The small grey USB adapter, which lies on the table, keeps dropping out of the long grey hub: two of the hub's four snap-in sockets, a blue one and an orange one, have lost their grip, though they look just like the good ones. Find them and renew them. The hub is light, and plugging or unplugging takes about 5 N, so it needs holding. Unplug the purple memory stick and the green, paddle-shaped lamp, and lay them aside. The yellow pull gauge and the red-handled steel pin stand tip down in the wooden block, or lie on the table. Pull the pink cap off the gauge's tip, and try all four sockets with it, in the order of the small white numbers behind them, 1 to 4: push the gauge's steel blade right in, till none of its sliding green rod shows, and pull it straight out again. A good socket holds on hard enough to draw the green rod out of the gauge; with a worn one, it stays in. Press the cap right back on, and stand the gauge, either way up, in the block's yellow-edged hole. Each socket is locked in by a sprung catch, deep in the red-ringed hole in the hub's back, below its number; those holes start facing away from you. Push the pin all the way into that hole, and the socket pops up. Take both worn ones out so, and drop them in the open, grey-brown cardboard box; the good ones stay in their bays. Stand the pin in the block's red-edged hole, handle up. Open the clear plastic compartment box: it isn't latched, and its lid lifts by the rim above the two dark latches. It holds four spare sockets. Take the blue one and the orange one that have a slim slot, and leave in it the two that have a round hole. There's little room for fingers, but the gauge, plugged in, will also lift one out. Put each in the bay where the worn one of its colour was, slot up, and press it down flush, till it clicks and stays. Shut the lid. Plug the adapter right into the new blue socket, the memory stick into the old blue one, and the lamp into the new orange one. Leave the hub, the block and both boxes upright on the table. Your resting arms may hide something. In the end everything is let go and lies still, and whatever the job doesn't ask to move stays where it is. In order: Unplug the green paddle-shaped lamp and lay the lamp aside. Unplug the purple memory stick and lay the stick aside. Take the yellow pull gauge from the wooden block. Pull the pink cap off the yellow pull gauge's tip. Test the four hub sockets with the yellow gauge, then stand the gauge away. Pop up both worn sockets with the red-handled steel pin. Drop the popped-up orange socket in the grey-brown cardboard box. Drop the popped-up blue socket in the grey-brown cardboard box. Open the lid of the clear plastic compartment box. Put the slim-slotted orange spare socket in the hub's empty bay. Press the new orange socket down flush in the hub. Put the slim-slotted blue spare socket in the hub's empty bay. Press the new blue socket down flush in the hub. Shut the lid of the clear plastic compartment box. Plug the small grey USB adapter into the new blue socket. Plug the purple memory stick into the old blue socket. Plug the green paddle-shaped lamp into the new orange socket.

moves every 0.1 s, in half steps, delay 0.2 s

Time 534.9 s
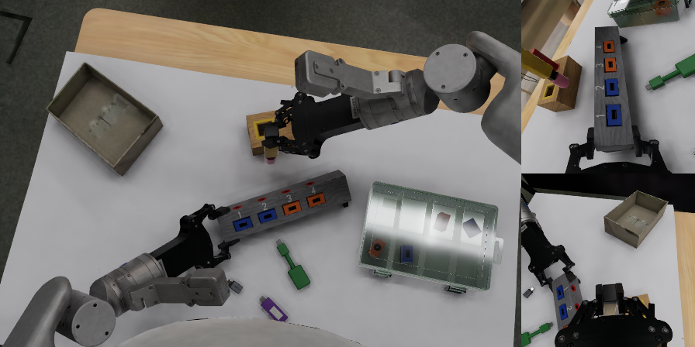C575 R510696314416553490490503599016e605623261 L495726288568550553528550418044e426658186

R531496502
R527494501504496499490
R527494501504496497490
R517496503
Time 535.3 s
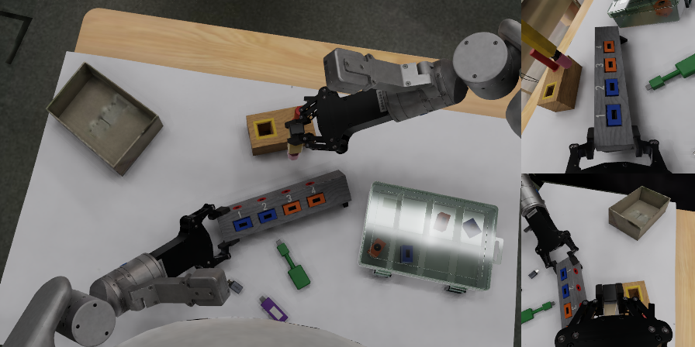C575 R518695314417554487485500599016e607623260 L495726288568550553528550418044e426658186

R507500503
hold
hold
hold
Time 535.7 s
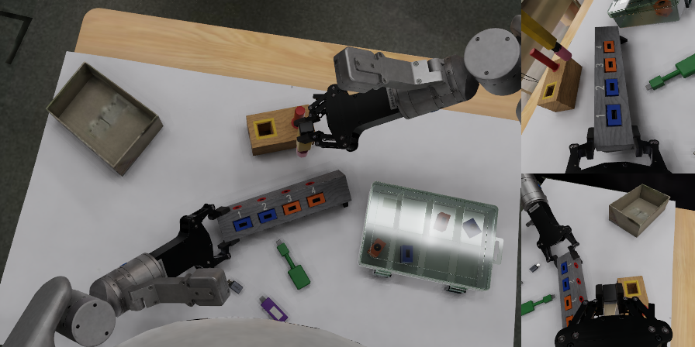C575 R520694315417555487484499599016e607622260 L495726288568550553528550418044e426658186

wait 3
R489502506
R479502516500498500490
R460502528
R448500536500498502490
R444500537
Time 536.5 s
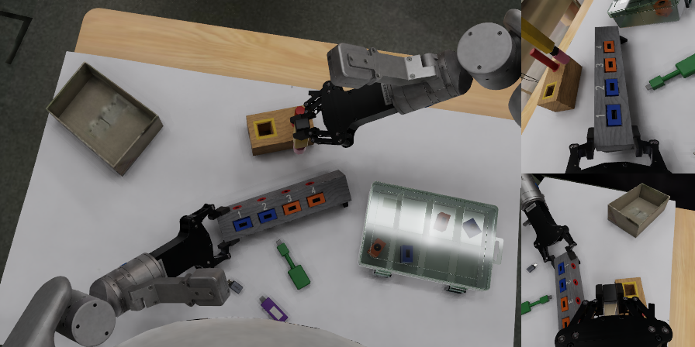C575 R518695317418555486483499599016e604623262 L495726288568550553528550418044e426658186

R445502535498496502490
R460504524
R472504515
R487506508
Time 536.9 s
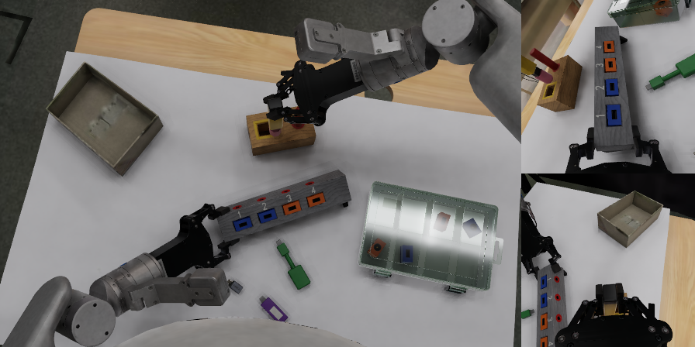C575 R509695324418555484481499598016e594625268 L495726288568550553528550418044e426658186

R492508503
R496510499
R498510498
R500510500
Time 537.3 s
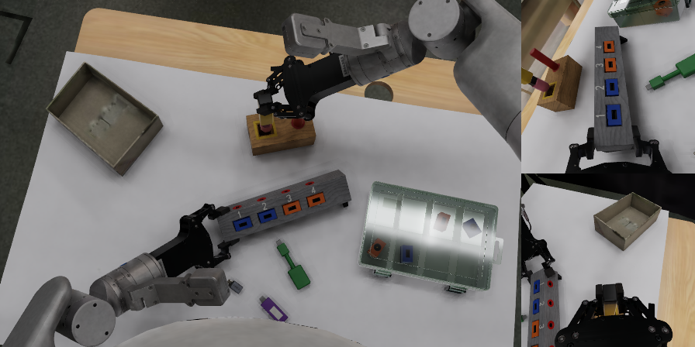C575 R506696326418555484481499598016e590626270 L495726288568550553528550418044e426658186

R500510500
R500510498e495494505
R499510496e495494505
R500508502
